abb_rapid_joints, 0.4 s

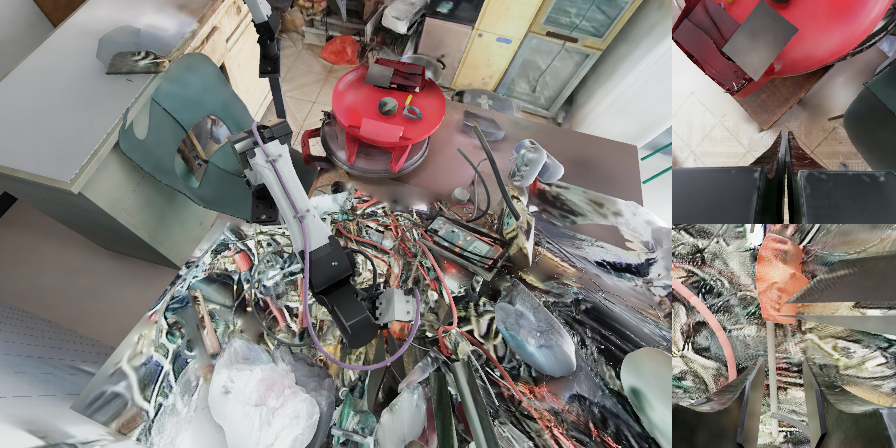R joints -64 116 92 -40 -27 -51, 250 -706 91, 58 -14 -81, -15 -99 7, 31. L joints -18 67 66 -44 34 40, 265 141 246, 38 -71 -59, -92 -36 -16, 0. Camera 171 -829 810, 3 45 -89, 100 -7 0
T_ROB_R: MoveAbsJ [-64.4,116.5,91.8,-40.3,-27.3,-51.0], vmax, fine, tool0;
T_ROB_R: g_MoveTo 31.1;
T_ROB_L: MoveAbsJ [-18.4,66.8,66.0,-44.1,33.8,40.3], vmax, fine, tool0;
T_ROB_L: g_MoveTo 0.0;

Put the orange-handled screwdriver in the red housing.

T_ROB_R: MoveAbsJ [-60.8,122.7,100.6,-51.0,-18.0,-51.4], vmax, fine, tool0;
T_ROB_R: g_MoveTo 29.9;
